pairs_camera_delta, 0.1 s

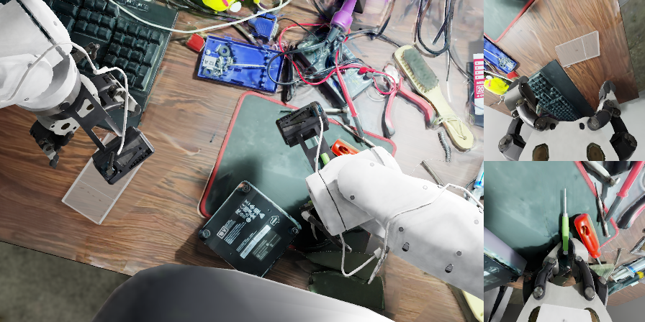R 147 29 1003, 5 -3 100, 89 -45 -6, 10. L -203 -41 890, 12 30 95, -77 64 -10, 119. Camera 1008, 0 -19 -98

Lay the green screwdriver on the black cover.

R: position x=-3 y=-3 z=-28 rotation rx=-0.1 ry=+0.0 rz=+0.1 grip=-10 | L: position x=+0 y=+0 z=+0 rotation rx=-0.1 ry=+0.1 rz=+0.0 grip=+1
